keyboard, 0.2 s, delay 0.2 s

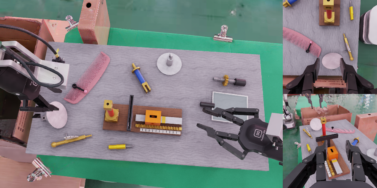R 149 643 169, -90 21 39, 39 -1 92, 35. L -216 665 224, 23 97 -1, -7 1 -100, 42. Camera 990, 0 94 34, 100 0 0

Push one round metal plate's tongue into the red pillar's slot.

L> a23 f13 q1 l1 x1
